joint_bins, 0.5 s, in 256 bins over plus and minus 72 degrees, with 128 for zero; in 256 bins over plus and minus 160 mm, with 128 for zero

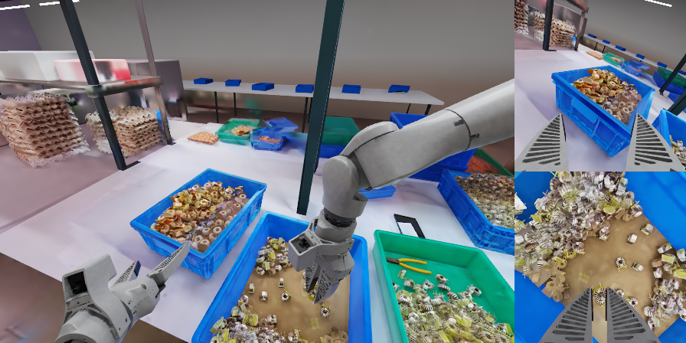R joints 45 -46 -128 -141 43 -52 39, 175 -113 78, -4 6 -100, 91 42 -1, 23. L joints 141 -18 -10 -166 -18 31 -11, 212 261 165, 92 0 -38, 13 -94 32, 119. Base. Camera -119 26 594, 87 0 -50, 0 -100 0

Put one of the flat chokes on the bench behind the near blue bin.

141 113 134 142 139 116 142 14 128 128 128 128 128 128 128 253 128 128 128
